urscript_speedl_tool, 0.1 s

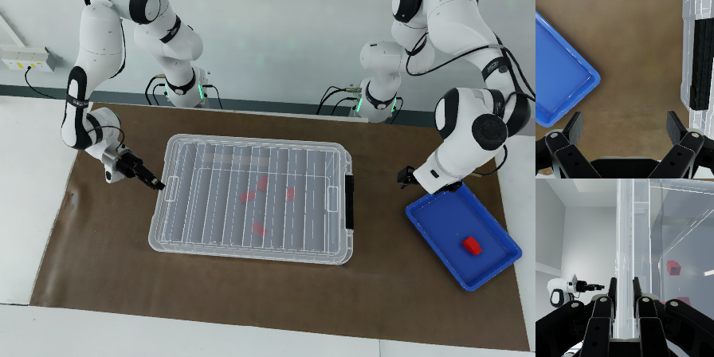R -339 1117 459, 82 -2 -57, 2 100 -1, 18. L 415 968 394, -3 100 6, -98 -4 19, 87. Camera 1286, 0 92 40, 100 0 0

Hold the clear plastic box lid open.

speedl(in_tool([0.000, 0.000, 0.000, -0.02, -0.02, 0.01]), a=5) # right
rq_move(255) # right
speedl(in_tool([0.000, 0.000, 0.000, 0.00, 0.00, 0.00]), a=5) # left
rq_move(2) # left
